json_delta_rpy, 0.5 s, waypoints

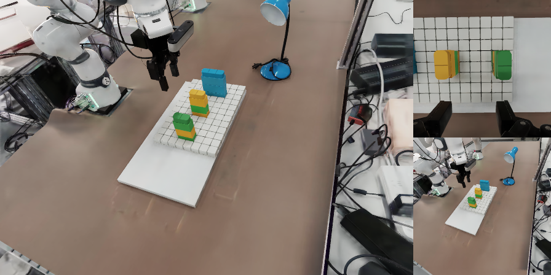R 443 -73 245, 0 -1 -100, -1 -100 1, 56. Camera 857 -626 722, -33 57 -75, 92 37 -12

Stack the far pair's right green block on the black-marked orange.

{"arm": {"position": {"x": 1.6, "y": -1.6, "z": -1.5}, "rotation": {"roll": 0.1, "pitch": 0.2, "yaw": 0.1}, "grip": 0.87}}
